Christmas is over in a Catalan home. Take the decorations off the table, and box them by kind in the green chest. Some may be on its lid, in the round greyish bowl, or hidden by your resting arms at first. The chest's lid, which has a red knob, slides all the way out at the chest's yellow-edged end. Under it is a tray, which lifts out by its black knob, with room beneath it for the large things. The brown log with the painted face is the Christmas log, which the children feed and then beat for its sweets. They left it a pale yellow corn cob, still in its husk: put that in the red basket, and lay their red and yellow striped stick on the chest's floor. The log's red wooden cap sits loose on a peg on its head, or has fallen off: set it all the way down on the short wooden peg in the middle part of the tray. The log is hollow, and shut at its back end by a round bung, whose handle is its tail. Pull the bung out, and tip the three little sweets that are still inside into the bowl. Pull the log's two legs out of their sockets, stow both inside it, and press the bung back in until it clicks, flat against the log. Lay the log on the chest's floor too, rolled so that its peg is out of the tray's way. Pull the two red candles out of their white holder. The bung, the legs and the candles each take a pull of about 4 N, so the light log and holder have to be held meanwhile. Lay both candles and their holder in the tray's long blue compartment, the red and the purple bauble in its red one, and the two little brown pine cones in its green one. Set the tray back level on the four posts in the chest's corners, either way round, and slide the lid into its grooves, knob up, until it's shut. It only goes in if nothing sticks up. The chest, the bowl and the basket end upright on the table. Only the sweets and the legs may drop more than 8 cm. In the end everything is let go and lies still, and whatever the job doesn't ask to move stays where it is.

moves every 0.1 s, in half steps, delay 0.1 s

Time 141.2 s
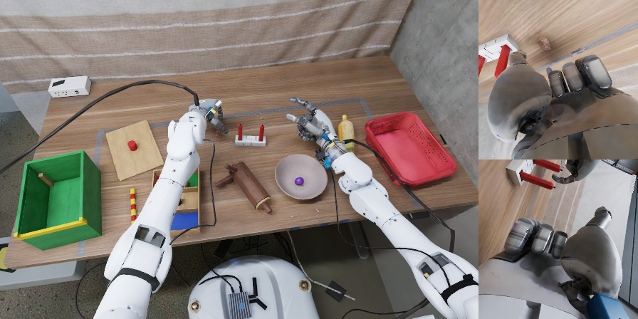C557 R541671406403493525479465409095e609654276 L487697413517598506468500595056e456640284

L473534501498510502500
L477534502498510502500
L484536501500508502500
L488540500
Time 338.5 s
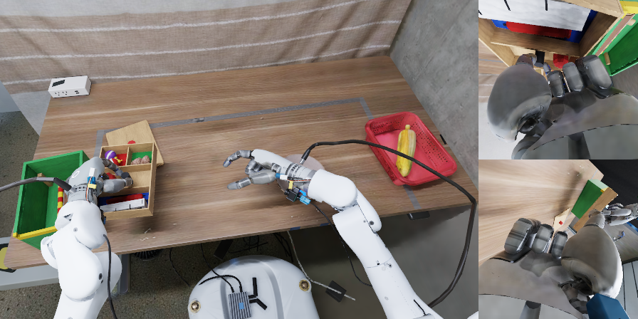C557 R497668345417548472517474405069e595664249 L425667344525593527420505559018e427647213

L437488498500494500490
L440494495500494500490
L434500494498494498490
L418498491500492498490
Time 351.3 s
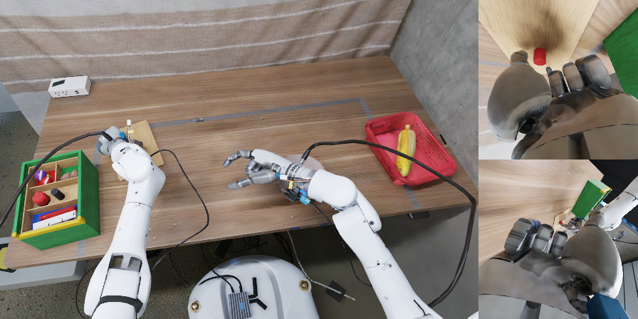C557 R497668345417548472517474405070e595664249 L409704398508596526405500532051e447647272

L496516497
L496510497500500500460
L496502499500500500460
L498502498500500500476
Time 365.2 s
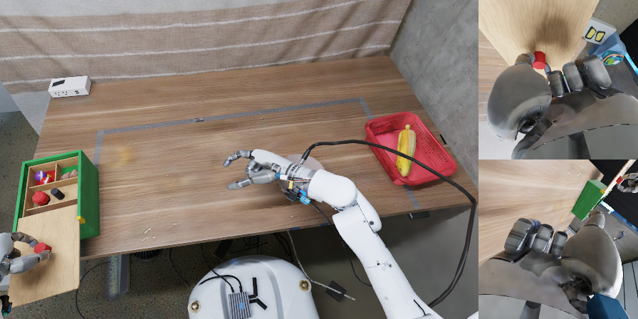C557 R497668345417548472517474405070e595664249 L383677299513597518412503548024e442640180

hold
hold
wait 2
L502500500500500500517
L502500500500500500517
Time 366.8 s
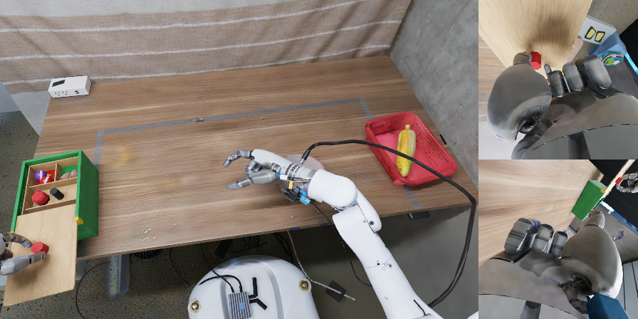C557 R497668345417548472517474405070e595664249 L378678299514597518412503548035e439640182

L479498569
L484498554
L484500554
L480500563
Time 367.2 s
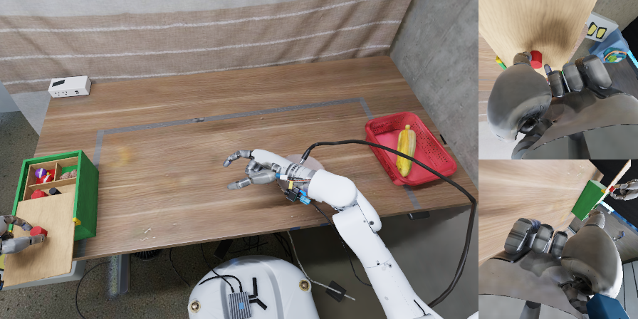C557 R497668345417548472517474405070e595664249 L375677310513597518412503548035e432642191

L482498554
L481498556
L478500565
L481498556
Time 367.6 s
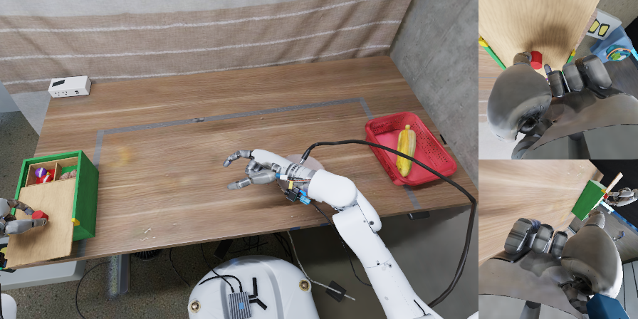C557 R497668345417548472517474405070e595664249 L372678321513597518412503548036e427643200

L481498556
L478498565
L483496548
L486496534
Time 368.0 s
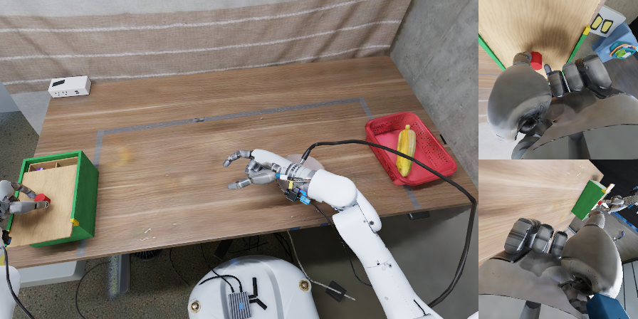C557 R497668345417548472517474405070e595664249 L369678333514597518413503548036e422642211

L484498532
L485498528
L488496520
L491492506
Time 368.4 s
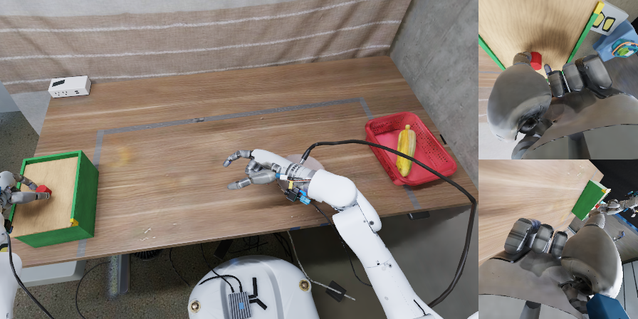C557 R497668345417548472517474405070e595664249 L367678338514597518413504548036e420642216

L494488497
L496470491502500500535
L498452489500500500535
L495432493500500502516
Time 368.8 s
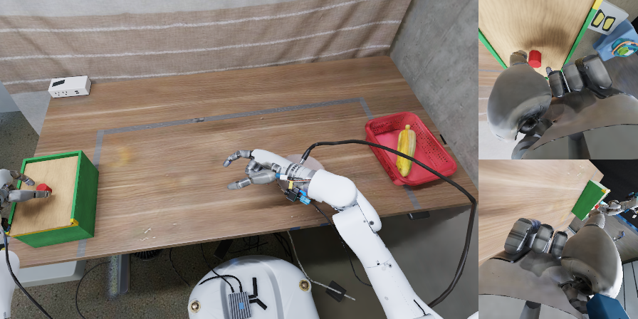C557 R497668345417548472517474405070e595664249 L367675338514597518413504548060e419641217

L496420499
L496432501
L495448503
L498474502
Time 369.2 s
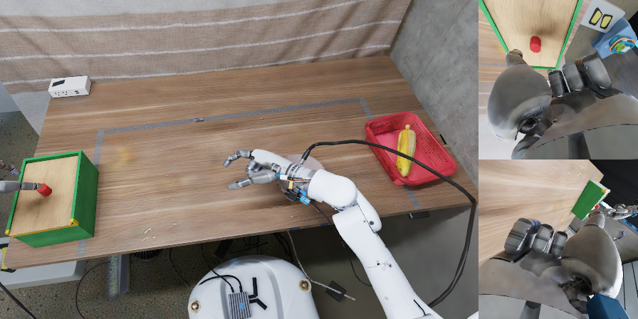C557 R497668345417548472517474405070e595664249 L367662337513598518413503548069e417638217

L498488500
L498496500
hold
hold
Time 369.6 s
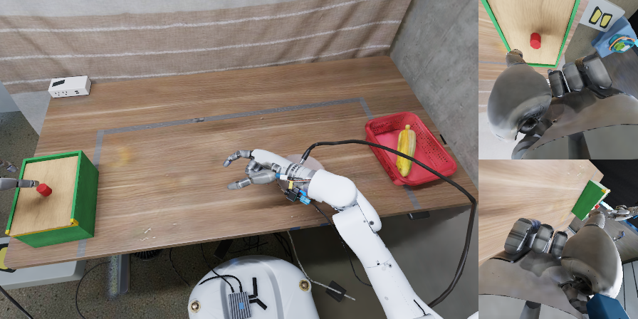C557 R497668345417548472517474405070e595664249 L367660337513597518413503548069e416637217

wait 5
L496510497502502498467
L495520495504504499467
L490538490504506499489
L488550488506510499500
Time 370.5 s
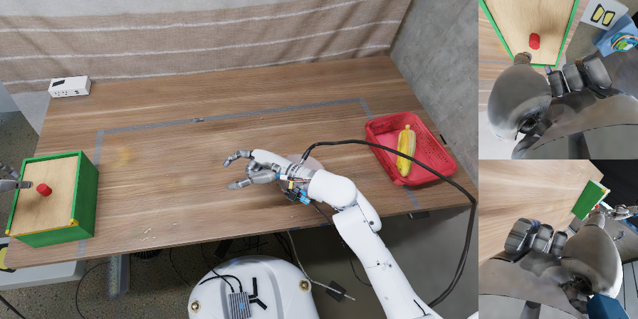C557 R497668345417548472517474405070e595664249 L366662337514597520414502551036e417638216

L488556488504506501500
L490556488502504500500
L498552498
L502554500
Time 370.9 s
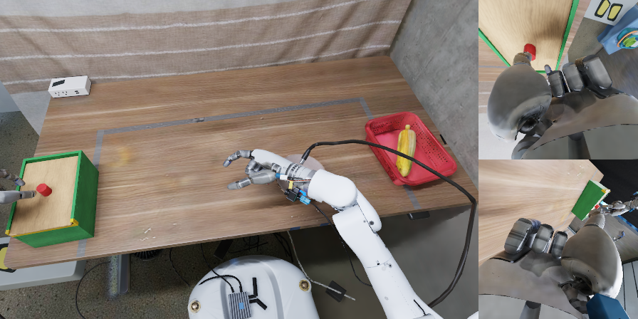C557 R497668345417548472517474405070e595664249 L364671336514596522416500555036e419641214

L503538507
L502522513
L499508518
L498504522
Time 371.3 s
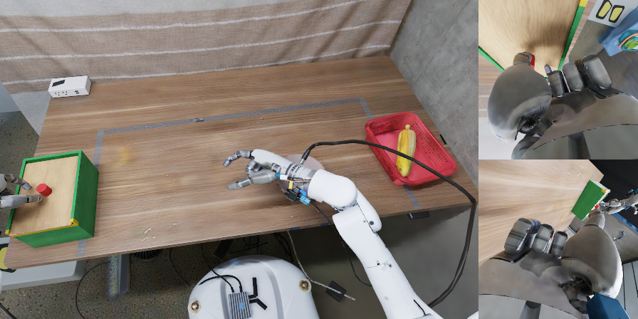C557 R497668345417548472517474405070e595664249 L363677337515596522416501555036e420642215

L499500518
L499500514
L501498504
L505496497
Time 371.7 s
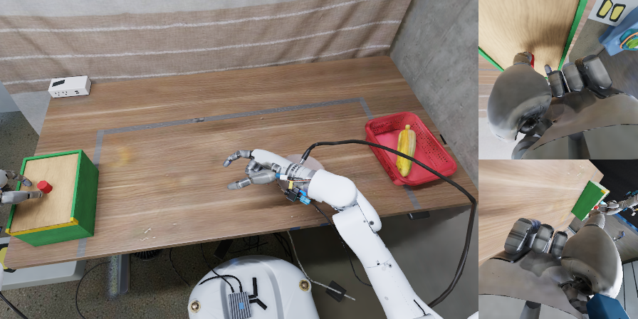C557 R497668345417548472517474405070e595664249 L363678339515596522416501555036e419641217

L506476491500500500535
L504460489500500500535
L499436494500500500516
L498422498
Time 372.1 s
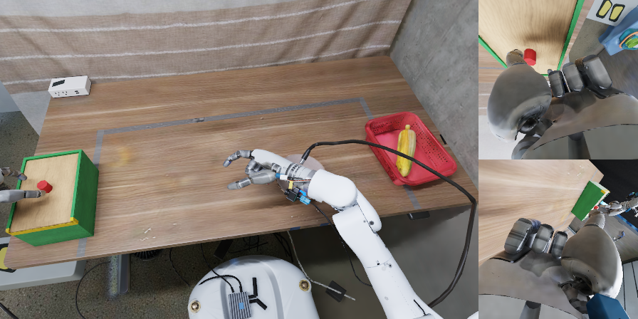C557 R497668345417548472517474405070e595664249 L364672338516596521416501555068e419640216

L498432502
L500448502
L500476500
L500490502
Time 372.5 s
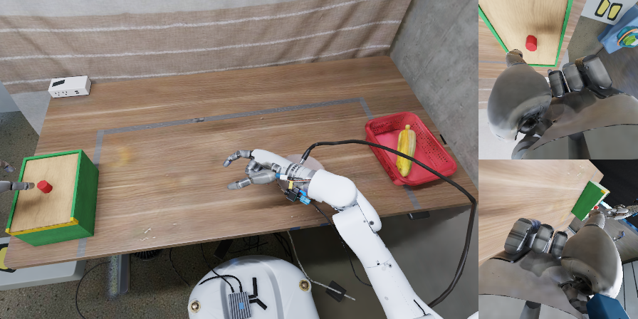C557 R497668345417548472517474405070e595664249 L363661338515596521416501555069e416638217

hold
hold
hold
hold
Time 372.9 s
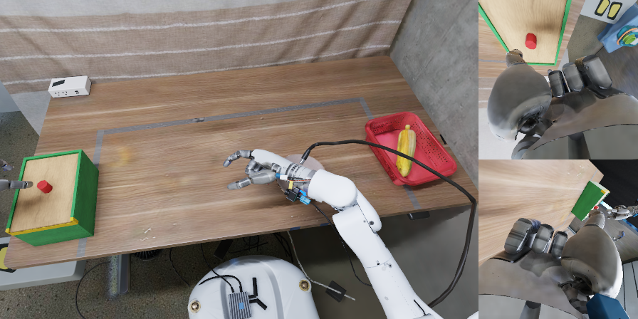C557 R497668345417548472517474405070e595664249 L363660338515596522416501555069e416637217

hold
hold
hold
hold
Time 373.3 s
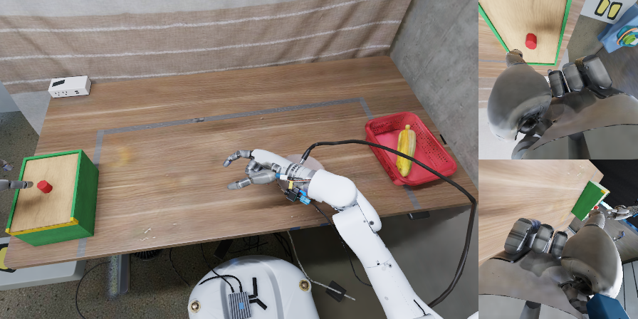C557 R497668345417548472517474405070e595664249 L363660338515596522416501555069e416637217

hold
hold
hold
hold
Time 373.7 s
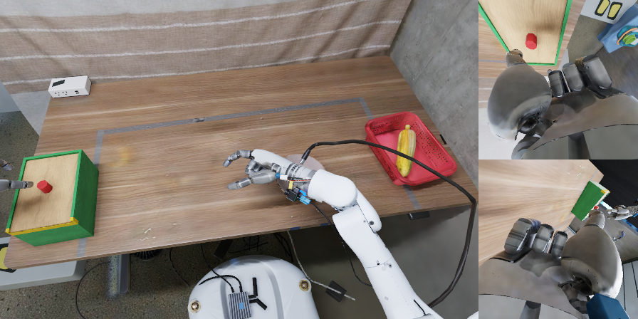C557 R497668345417548472517474405070e595664249 L363660338515596522416501555069e416637217

done
